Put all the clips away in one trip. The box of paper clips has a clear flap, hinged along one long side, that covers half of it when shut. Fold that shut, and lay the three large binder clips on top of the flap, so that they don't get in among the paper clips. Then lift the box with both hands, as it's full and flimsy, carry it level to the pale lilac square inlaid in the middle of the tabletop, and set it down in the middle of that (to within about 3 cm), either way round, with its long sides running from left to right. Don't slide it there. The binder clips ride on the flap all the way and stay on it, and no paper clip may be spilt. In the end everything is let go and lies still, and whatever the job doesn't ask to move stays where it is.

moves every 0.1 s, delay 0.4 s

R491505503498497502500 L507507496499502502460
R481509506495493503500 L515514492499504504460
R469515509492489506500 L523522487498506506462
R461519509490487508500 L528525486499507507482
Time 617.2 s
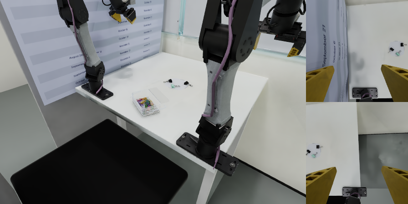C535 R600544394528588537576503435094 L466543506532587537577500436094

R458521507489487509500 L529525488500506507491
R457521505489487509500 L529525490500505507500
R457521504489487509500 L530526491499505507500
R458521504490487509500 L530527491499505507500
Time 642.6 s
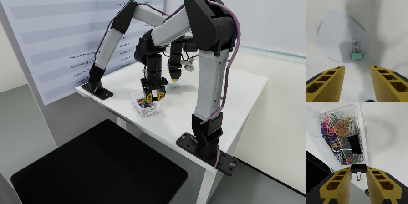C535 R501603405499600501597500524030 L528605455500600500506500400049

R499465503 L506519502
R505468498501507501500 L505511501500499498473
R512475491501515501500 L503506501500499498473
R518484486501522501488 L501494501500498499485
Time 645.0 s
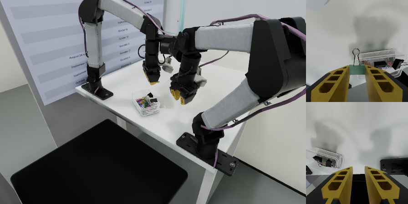C535 R528591388494598519560518422024 L498596427499600501530501405027

R503501494498509504500 L489494494499493498500
R501502496498506503500 L494496497499494498500
R500502497498503502500 L496499498499496497500
R498501498 L498501499499497497500
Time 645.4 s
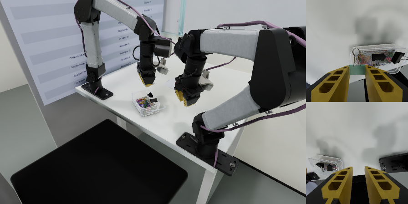C535 R532591386494598521547521414024 L493597423498600502536502407027

R498501499 L499502499499497497500
R498501499 L501500499499498497500
R498501499 L502497498499498497500
L501496499499498497500
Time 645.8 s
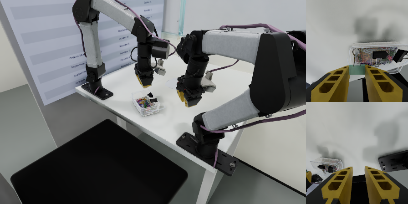C535 R533591385494598521542521412024 L491598422497600502540503408027

L500495499499498497500
L500495499499498498500
L499495500
L500494500
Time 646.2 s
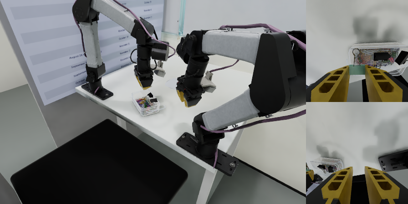C535 R532591385493598520542521412024 L491599422498600502540502408027

L500494500
L499495500
L499497500
hold
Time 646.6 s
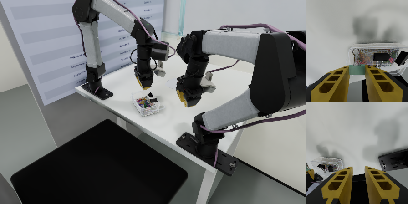C535 R532592384493598520541521411024 L491600422499600502541502409027

hold
hold
L499507500500501501500
L499514500
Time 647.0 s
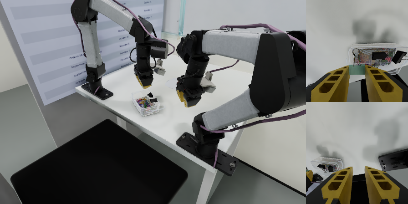C535 R532592384493598520541521411024 L491598422501600501542501409027

L499518500
L502518499
L504516498
L505515497
R491500503 L504511498500502500514
R481501505 L504506498500502500508
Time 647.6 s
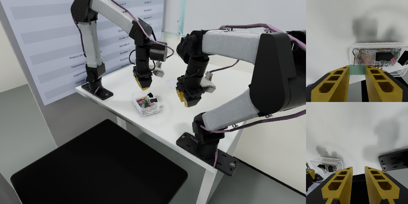C535 R532592384493598520541521411024 L489601423499600502542502409027

R469501509 L503497498
R464499514 L503489498
R461496520504505500500 L503477498
R459493524506506501500 L504465498
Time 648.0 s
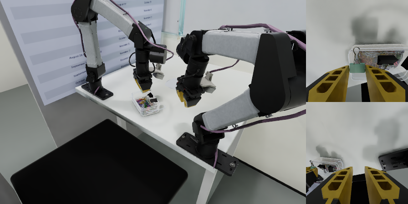C535 R531592384492598519541520411024 L490603422501600501542501409035

R458494524506506501500 L490470501494502498488
R458493523506506501500 L474479504489502496488
R459495522506505501500 L464497506485502495494
R462497520505504501500 L467510505485502496500
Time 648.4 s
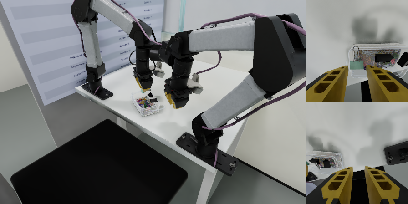C535 R520594385494599514545515412024 L491600422500600501542501409036

R470497517505504501500 L481515500487502497500
R475499514505503501500 L497514495491503496500
R479501512505503501500 L507510493494503496500
R481502511504502500500 L510508494496503496500
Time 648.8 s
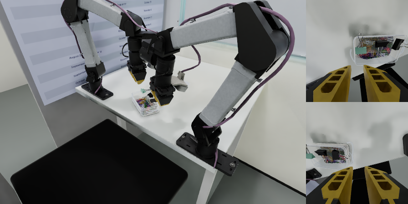C535 R507594389494599515543516411024 L482594424506600492542491410024

R483502511504501500500 L509507496497502496500
R485500511504501501500 L507507497497502497500
R489501509504500501500 L506505498498502498500
R492502507504500500500 L506503498498502498500
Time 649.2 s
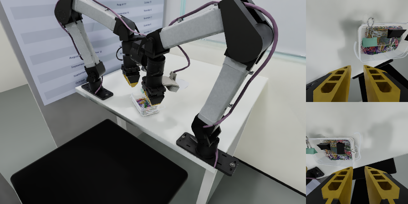C535 R500596391494599516540517410024 L478598424506599485542484411024

R494504506503500500500 L506502498
R495507505 L506502498
R497508504 L505502499
R499507502 L504502499
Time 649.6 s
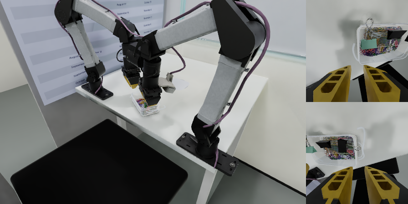C535 R498597393494598517539518410024 L478599424507598484541482411024

R499505502 L502502499
R499503502 L501502499
R500503502
R500503501
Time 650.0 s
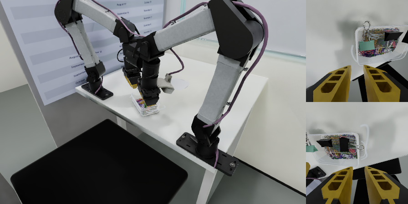C535 R496598394493598518539519410024 L479599424509598483540481410024

R500502501
hold
hold
hold
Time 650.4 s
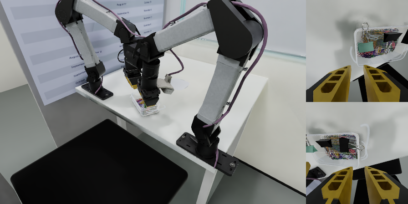C535 R496599394493598518539520410024 L480600423509598482539480410024

hold
hold
hold
R499510502500499500500 L501510498
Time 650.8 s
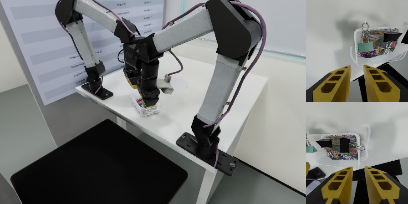C535 R496599394494598519539520410024 L480600423509598482539480410024

R497519504500498500500 L502519496
R497524505 L503523495
R495521506 L506521495
R494512507502498502500 L509511495499499497500
R494505507502498503500 L508506496499499497500
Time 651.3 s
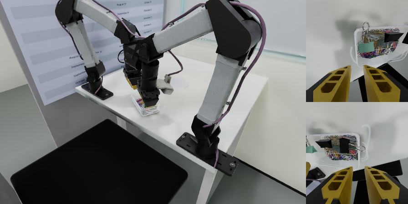C535 R496601394494598519539520410024 L479601423508598482540481410024

R496501506502499502500 L507501496500499497500
R498499504 L504500497
R499500502501499501488 L502500498500499499488
R500500502500499500488 L502500499500499499488
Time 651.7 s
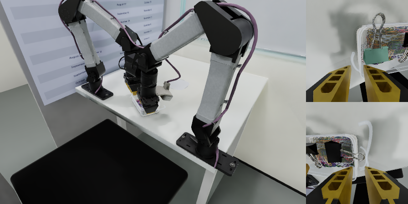C535 R496608394495598518540518410024 L479608423506598483540482410024

R501500502500499500493 L501500499500499499493
hold
hold
hold
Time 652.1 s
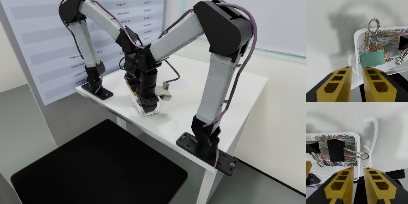C535 R495608395494598519540520411016 L480608422508598482540481410016

R500499501500500500488 L501499500500500500487
R500499501500500501488 L501499500500500500487
R500499499499500500495 L500499501501500500495
R500499499499500500495 L500499501501500500495
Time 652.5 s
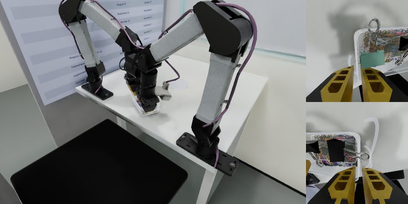C535 R495608395494598519541520411012 L480608422508598482540480411012

R500499499500500500495 L500499501501500500495
R500494499 L500494501
R500489499 L500489501
R500482500 L501482500
R500475499 L501475500
R500472499 L501472500
R499471498 L501471499
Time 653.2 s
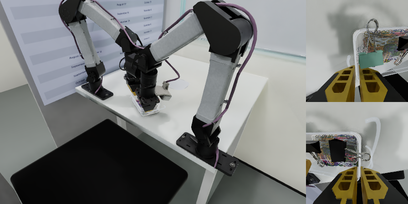C535 R495608396494598520541520411005 L481608422508598482541480411005

R499478498 L501478499
R499484498 L500485499
R500490498 L500490499
R499491499 L501491499
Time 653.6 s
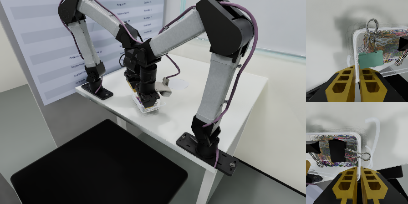C535 R495603396495598519541519411005 L481603422508598484541482410005

R499491499 L501491499
R499491499 L501491499
R499492499 L501492498
R500493499 L501494498
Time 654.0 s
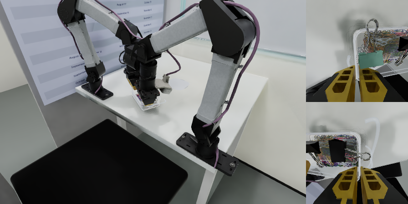C535 R495601396495598519541519411005 L481601422508598484541482410005

R500496499 L501496498
R499497500 L501498498
L501499499
hold
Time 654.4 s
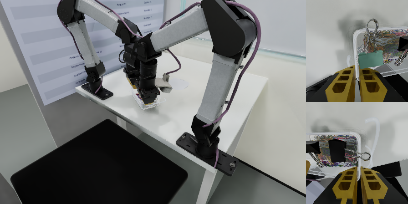C535 R495599396495598519542519411005 L481599422508598484541482411005

hold
R504500505500500501496 L505500504
R509500510500499501496 L508500509499499500495
R516500518500496500496 L513499516499497500495
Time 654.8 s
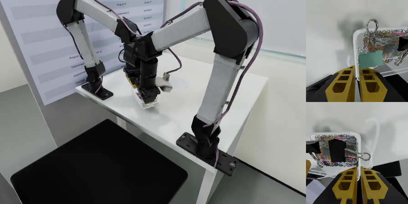C535 R495598396494598519542520411005 L481599422508598483541481411005

R521500522499494500495 L516500520500495500495
R525501526498493500495 L519502523500494501495
R527502528498492500495 L521503525500494502495
R529503531498492501495 L522503526500494502495
R528504532498491501495 L522504527500493503495
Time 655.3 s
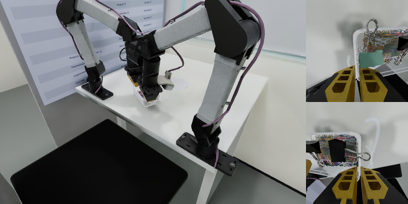C535 R498598400494598521543521412005 L483598425510598483543480412005

R527505533498491501495 L520505528500493503495
R527505533497491501495 L520505528500493503495
R527505533497490501495 L520505528499492503495
R527506533497490501495 L521506527499492503495
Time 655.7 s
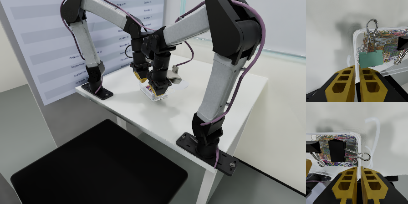C535 R507596409492598521549522416006 L490597433512598484548480415005

R527507533498490501495 L521506527499492503495
R527507534498490502495 L521506527499492504495
R527507534498490502495 L521506527499491504495
R528507535498490502495 L521507527499491504495
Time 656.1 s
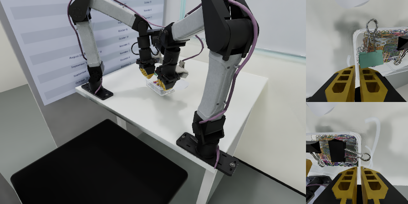C535 R516595420491598520555521419006 L498596443514598484554479419005

R527508534498489502495 L521507526499491504495
R528509534498489502495 L521508526499491504495
R528509534498489502495 L522508527499491503495
R528510535498489502495 L521508527499491503495
